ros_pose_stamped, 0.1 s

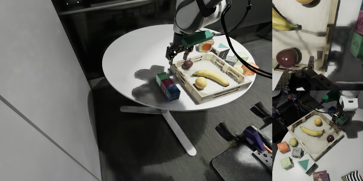R 622 105 109, 1 0 -100, 0 100 0, 84. Camera 147 533 547, 65 -25 -72, -42 -90 -7
pose: {position: {x: 0.6217, y: 0.1047, z: 0.1091}, orientation: {x: 0.002, y: 1.000, z: 0.001, w: 0.003}}
gripper: {position: 0.0837}

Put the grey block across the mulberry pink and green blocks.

pose: {position: {x: 0.5924, y: 0.0175, z: 0.1122}, orientation: {x: -0.085, y: 0.996, z: 0.000, w: -0.003}}
gripper: {position: 0.0710}
